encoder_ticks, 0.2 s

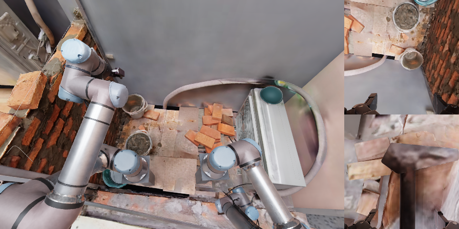R joints -72 2 120 -212 -90 105, -264 -464 155, 0 1 -100, -100 -6 0, 88. L joints 72 -126 112 -102 -82 -16, 375 297 1016, 46 0 -89, 0 100 0, 88. Camera -186 2 1619, 48 0 -88, -3 -100 -2
1229,2069,3408,-363,1027,3248,88,2867,617,3319,890,1117,1870,88

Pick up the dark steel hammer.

1229,2069,3408,-363,1027,3248,48,2867,617,3319,890,1117,1870,88
